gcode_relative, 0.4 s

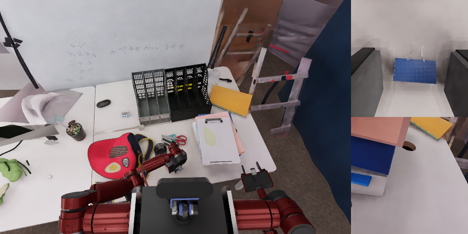R 291 -438 161, 94 0 -35, 11 -95 30, 78. L 335 0 17, -13 -10 -99, -62 79 0, 38. Camera -82 33 1311, 54 -2 -84, -3 -100 1

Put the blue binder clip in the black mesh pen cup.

T2 G91 G1 X0.1 Y0.4 Z-0.6 A-0.3 B0.2 C0.0 S16.7
